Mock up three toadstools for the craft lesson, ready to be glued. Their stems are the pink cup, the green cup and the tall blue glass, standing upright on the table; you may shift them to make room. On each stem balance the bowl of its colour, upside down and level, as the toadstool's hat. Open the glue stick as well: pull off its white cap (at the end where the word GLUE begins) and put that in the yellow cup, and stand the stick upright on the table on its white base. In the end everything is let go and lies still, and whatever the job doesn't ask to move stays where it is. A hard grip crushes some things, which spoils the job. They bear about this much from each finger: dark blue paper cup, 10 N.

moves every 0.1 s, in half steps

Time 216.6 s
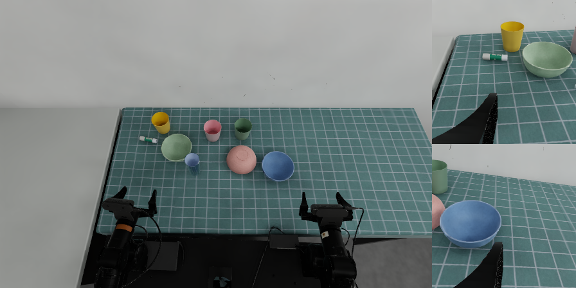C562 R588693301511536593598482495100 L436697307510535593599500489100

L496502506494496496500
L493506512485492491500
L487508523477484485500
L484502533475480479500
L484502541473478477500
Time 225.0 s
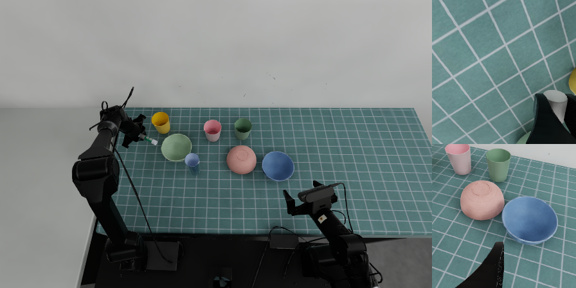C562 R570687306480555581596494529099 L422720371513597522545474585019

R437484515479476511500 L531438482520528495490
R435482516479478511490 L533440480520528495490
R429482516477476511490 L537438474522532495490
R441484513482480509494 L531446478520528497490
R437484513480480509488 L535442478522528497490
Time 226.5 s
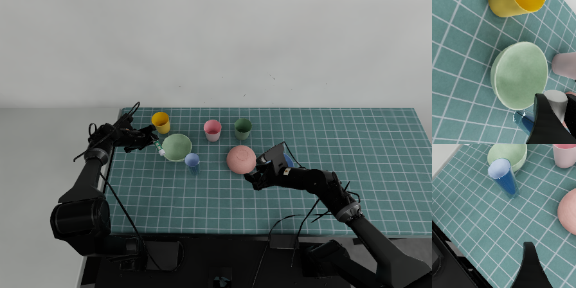C562 R528678316439571535572531562049 L444694354541580544576444532019

R440486509488480507500 L543450474524526497490
R436486509488478509495 L547448471526528495490
R428484510489476511495 L550444467530530494490
R442486505490480509500 L543452472524526497490
R438484505492480508500 L546450469528528497490
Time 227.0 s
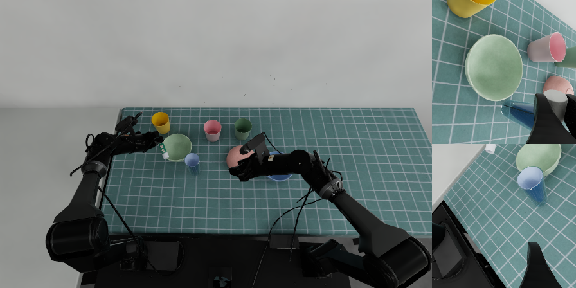C562 R515676319431569521562540568043 L451687349549571550579439510019

R430482508493476510500 L552446463530532494490
R419480512491472513500 L562438457536536494490
R414478511491470515500 L566434454540538492490
R414478509491472517500 L568434452542538492490
R414476509493472518500 L566434452542536492490
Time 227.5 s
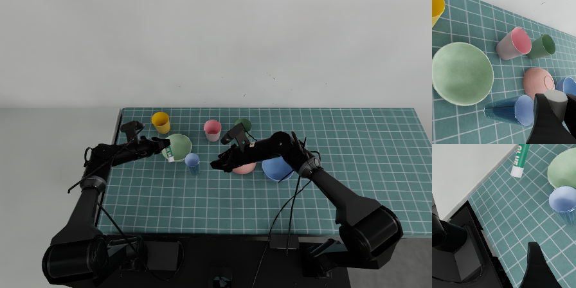C562 R499672323423564506546549574043 L460678343561558554576438480019

R442482503495480512500 L548448465530526494490
R450484503495482512500 L544452468528524493490
R452484503495482512500 L542454468526524493490
R450484505495482512500 L544454466528524493490
R464488500497486510500 L537460472522520493490
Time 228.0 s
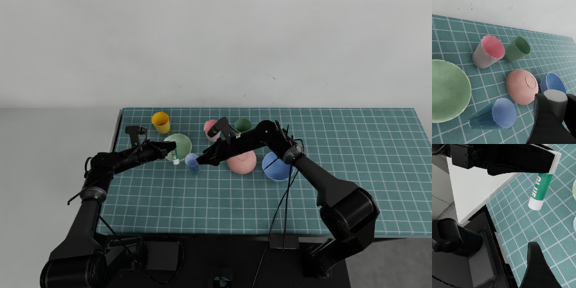C562 R489670325418557496535555576043 L466672338569547555571441461019

R472488498496488508500 L533462476518518493490
R474488497496490508500 L531464476518516493490
R474490497496490508500 L531464476518516495490
R476490497496490508500 L529466476516516495490
R478490497498492508500 L527468477514516495490
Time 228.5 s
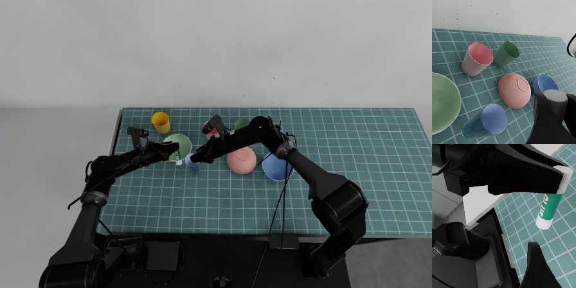C562 R484669326416554491529558576043 L469669336573541555568444453019

R480490497498492506500 L527468477514514493490
R480490497498492506500 L527468477514514493490
R482490497498492506500 L525468479514514493490
R488492497498492506500 L521472481512512495490
R492494494498494504500 L519476483508510496490
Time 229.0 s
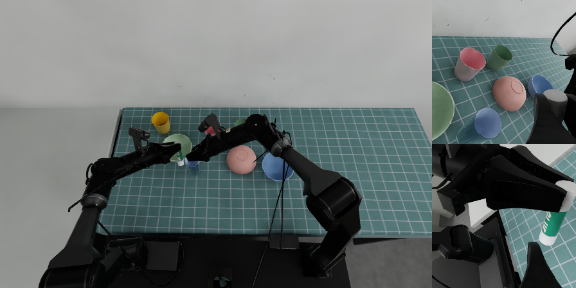C562 R481669327415551488526560576043 L471668334575537555565445448019

R496494494 L517478485506510496490
R498494494 L515478487506510498490
R498494494 L513478487506508498490
R498494494 L513478487506508498490
R498494496 L511480489506508498490
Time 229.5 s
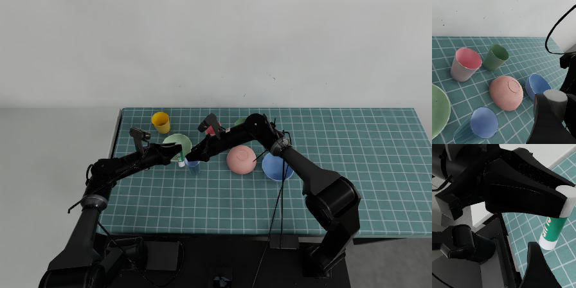C562 R480668326415551487524560576043 L472667333577536553564445446019

L508484494504506498490
L504488498
L502494500
hold
hold
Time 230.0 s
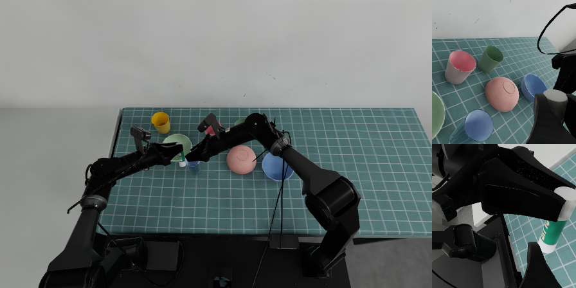C562 R480668326415550486523560576043 L473665332578535552562445443019

hold
R492504498
R484510499
R476514497
R472516500
R472514503
R480508509
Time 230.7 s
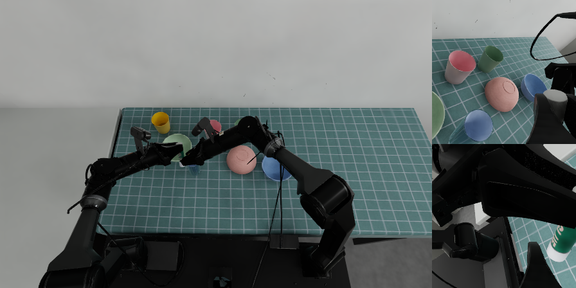C562 R476671324415550483522561576043 L474665332578535552562445443019

R484506509500506502500
R486506509
R484508507
R482510507
R482510507
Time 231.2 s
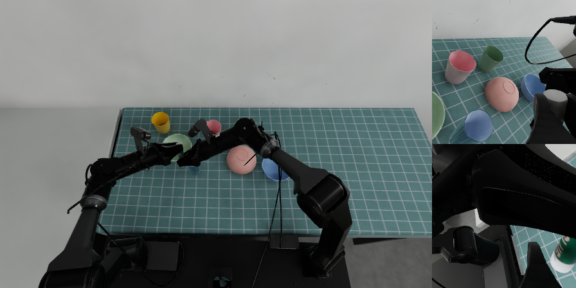C562 R473672324415550484522562575043 L473665332578535552562445443019

R486506507
R492502508502504500460
R496500508502504500460
R496498508502504502472
R498494500500502502483
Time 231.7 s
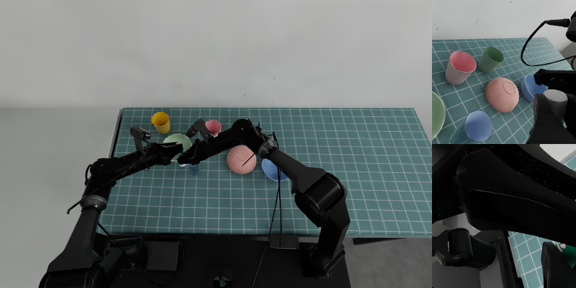C562 R472674325415550485523561576018 L473665333578534552562446444019

R498494502500502502483
R498494500500502502483
R498494500
R498496500
R498496498
R498496498
R498496498
R500496498
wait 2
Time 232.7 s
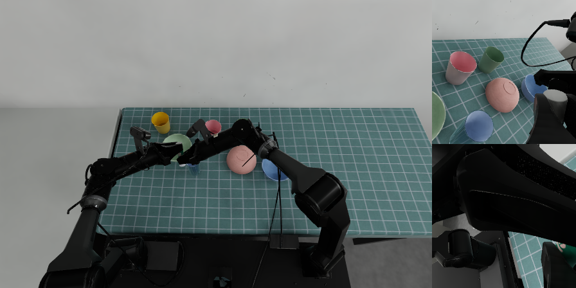C562 R472674325415550486523561576018 L473665333578534553562446444019

hold
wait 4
R500506494 L498492506
R501514488 L499484514
R501526476 L495472524
R502540466 L494462532
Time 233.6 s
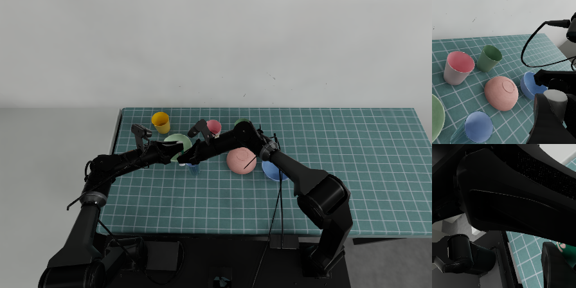C562 R472673325413548490525561575018 L474664333579536549561447441019

R502552458498494496490 L490454539500494498490
R501562452500488492490 L488450543500490494490
R501568446499484490490 L486446545502484492490
R501570444499480488490 L484448543503482490490
R503574438499476486490 L482444545503478488490
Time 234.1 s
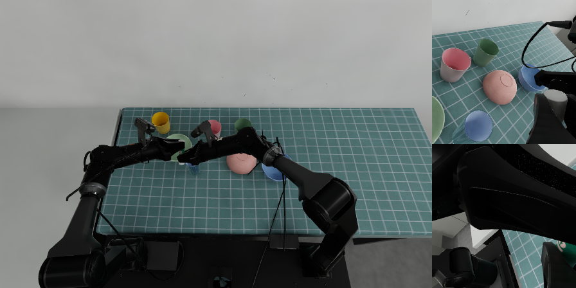C562 R472672326410543497528563573018 L475663334581541542559449438019

R502580434499474484490 L480440547503478486490
R502584430499474484490 L481436551505476486490
R502590428501472482490 L479434555505474486490
R502594424501470482490 L477432557505474484490
R502594424501470482490 L477430557505472484490
